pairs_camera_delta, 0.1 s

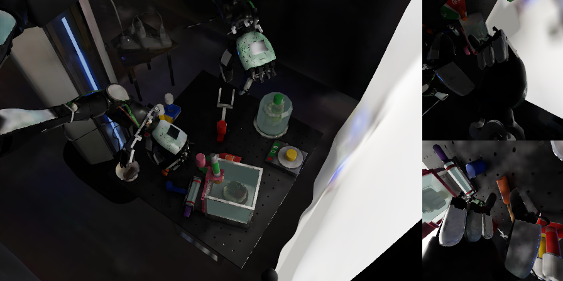R -128 66 968, 7 34 94, -94 -30 18, 30, tips 41 102 68, 45 45 74, 24 75 5, 38 75 -8, 53 71 -22. L 66 -153 923, -52 71 48, 58 71 -40, 35, tips 21 -104 76, 22 -42 77, 16 -73 12, 32 -74 0, 49 -73 -10. Camera 902, 0 -50 -87

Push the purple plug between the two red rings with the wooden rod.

R: position x=-1 y=+4 z=+8 rotation rx=+0.0 ry=+0.2 rz=+0.3 grip=+6 index index_x=+0 index_y=+1 index_z=+0 | L: position x=+0 y=+0 z=+0 grip=+6 thumb thumb_x=+0 thumb_y=+1 thumb_z=+0 index index_x=+0 index_y=+0 index_z=+0
